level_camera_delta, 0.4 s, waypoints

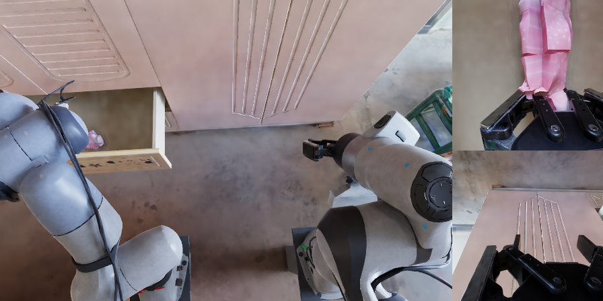R 234 639 232, -4 86 50, -100 0 -8, 88. L -649 1084 397, 6 100 -1, 4 -1 -100, 30. Camera 1445, -1 95 31, 100 1 0

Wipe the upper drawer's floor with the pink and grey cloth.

R500500500500500500501 L585492497501495500471
